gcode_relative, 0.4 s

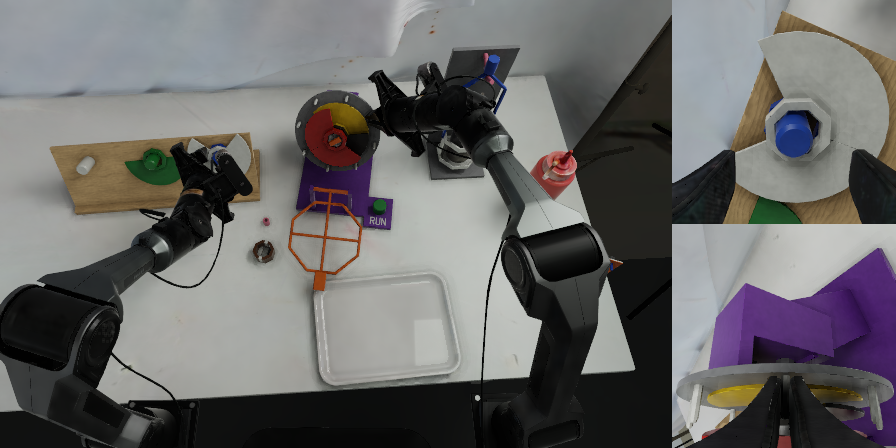R 525 -85 184, 49 51 -70, -49 -50 -71, 5. L 458 225 130, 85 3 -53, -47 -42 -78, 60. Camera -5 -8 871, 42 0 -91, -2 -100 -1

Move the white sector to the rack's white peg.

T1 G91 G1 X0.0 Y0.0 Z0.0 A0.0 B0.0 C0.0 S0.0
T2 G91 G1 X10.3 Y-3.5 Z-7.2 A-0.7 B0.1 C1.1 S59.8
